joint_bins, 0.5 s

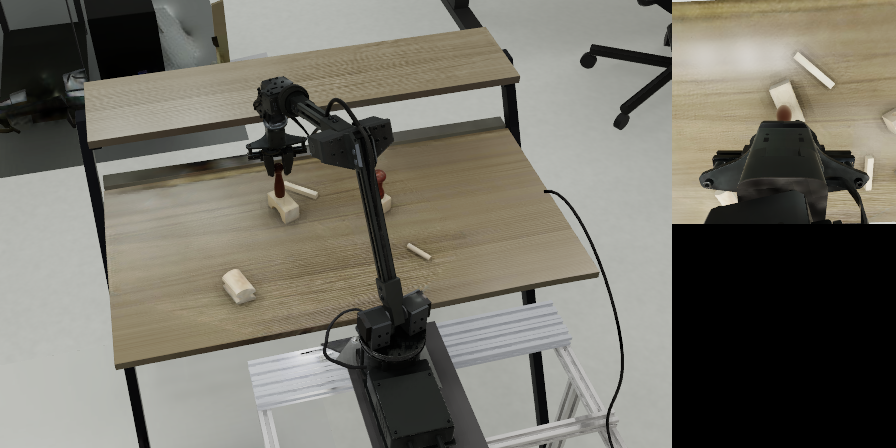R joints 13 25 -9 0 75 15, 380 88 111, -2 0 -100, -5 -100 0, 16. Camera -710 262 1053, 69 -18 -70, -25 -97 0

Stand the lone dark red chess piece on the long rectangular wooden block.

125 129 137 128 117 125 0
